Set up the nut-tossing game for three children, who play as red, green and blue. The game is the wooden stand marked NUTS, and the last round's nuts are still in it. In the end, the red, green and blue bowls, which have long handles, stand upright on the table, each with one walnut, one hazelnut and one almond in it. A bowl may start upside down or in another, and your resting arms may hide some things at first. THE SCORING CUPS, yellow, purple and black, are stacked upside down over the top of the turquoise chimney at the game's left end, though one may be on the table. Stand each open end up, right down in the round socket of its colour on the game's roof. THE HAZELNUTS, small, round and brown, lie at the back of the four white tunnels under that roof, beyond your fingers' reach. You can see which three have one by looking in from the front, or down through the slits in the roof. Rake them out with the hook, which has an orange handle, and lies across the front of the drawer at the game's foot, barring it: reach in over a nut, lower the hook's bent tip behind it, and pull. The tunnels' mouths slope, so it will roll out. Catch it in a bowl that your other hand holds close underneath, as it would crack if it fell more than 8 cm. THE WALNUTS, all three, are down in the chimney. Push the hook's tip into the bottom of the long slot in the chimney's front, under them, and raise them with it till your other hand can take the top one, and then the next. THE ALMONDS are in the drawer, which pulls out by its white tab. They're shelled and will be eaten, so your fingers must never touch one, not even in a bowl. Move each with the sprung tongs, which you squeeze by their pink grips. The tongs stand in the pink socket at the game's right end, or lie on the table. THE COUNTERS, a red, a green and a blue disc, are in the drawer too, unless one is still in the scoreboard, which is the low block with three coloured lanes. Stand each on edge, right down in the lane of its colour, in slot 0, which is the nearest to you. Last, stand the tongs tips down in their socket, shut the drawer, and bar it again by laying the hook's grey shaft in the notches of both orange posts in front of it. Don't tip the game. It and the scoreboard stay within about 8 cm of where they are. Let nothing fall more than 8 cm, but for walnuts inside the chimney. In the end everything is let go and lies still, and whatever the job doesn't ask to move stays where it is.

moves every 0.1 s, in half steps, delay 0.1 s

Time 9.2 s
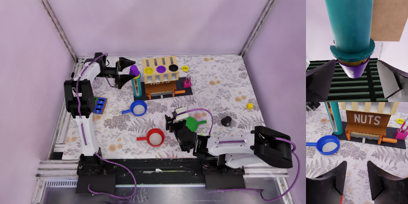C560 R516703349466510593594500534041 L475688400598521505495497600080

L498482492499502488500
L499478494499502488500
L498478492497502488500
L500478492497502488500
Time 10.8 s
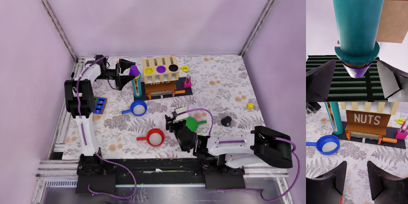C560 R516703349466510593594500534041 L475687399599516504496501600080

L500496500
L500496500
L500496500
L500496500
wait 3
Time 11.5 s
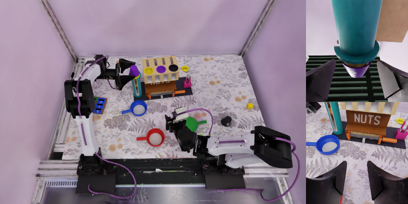C560 R516703349466510593594500534041 L475687399599516504496499600080

hold
hold
hold
hold
R526514498494492493539 L500502500500500500460
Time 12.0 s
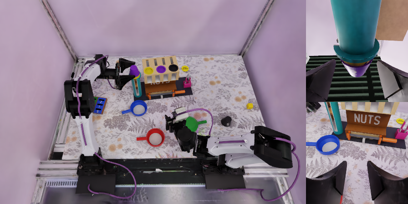C560 R516703349466510593594500534041 L475687399599516504496499600080

R552528495489486488539 L500502500498500500460
R572540491484482483528 L500502500500500500469
R579540493482482484500 L500502500498500500492
R576546492481482480500 L500502500498500500492
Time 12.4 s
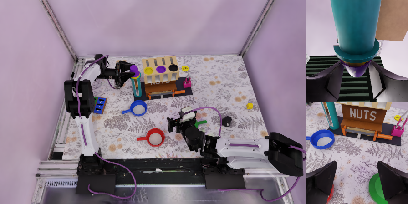C560 R526705349462514591592500539080 L475687399599516504496499600047

R579554493480482478500 L500502500498500500492
R580556491480480476500
R579556487480478476500
R574556484479476474500
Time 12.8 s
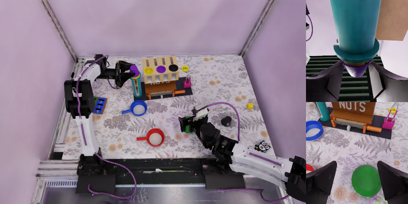C560 R541708351461521590592499540080 L475687399599516504496498600047

R571556480478474479500
R567560479474470480500
R560556477476470485500
R552546475477466491500 L500480498
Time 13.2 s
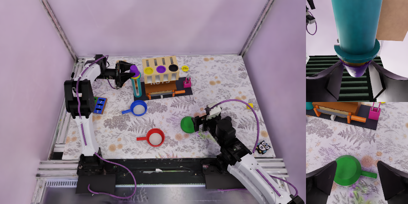C560 R559714352465531588592496538080 L475687399599516504496499600047

R541532475483460496500 L501460496497500505490
R535516481489458498500 L501446494
R534504489494458499500 L502442493506502509490
R534486498501458498500 L504448493514502513490
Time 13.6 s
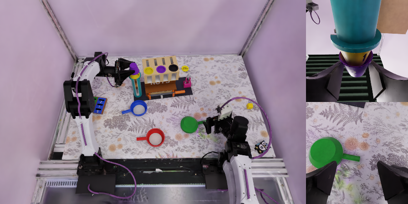C560 R572723349463544582591502540080 L475680400599516504496498600047

R541472508509460496500 L504454493518504516490
R554474511513466493500 L505474495521504520490
R561482512510470489500 L505488497524504521490
R564488511507474488500 L508508498522504521490
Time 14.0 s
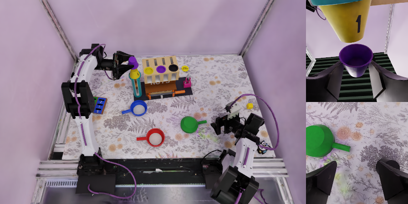C560 R582724349457548576588505547080 L475671399598520505498486599047

R546486509510476489500 L506522501515504519490
R550488512508478490500 L507524504515504519490
R557490513506482490500 L506524507517504520490
R575490519502484491500 L506528509520504524490
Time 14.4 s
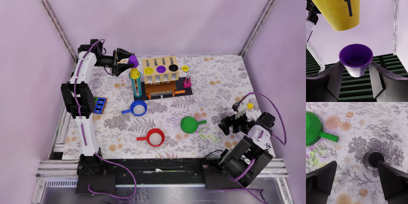C560 R593726349454553571585503553080 L476667398596527506502472596047

R562488516504488493500 L505536511513502521490
R531486509507488494500 L507538511521504526490
R505484505507490496500 L509538512528504528490
R497484503504492501500 L510532514537506532490
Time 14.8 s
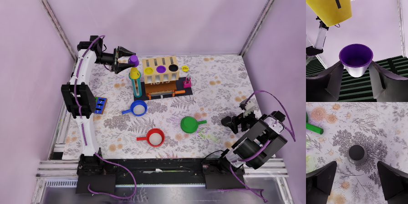C560 R601727351453555569583501556080 L477667398594534508507461592047

R497484505505496503500 L512530514541506533490
R499484506505496503500 L512528516545506534490
R500484508 L510528516546506536490
R500486508 L509522518550506537490
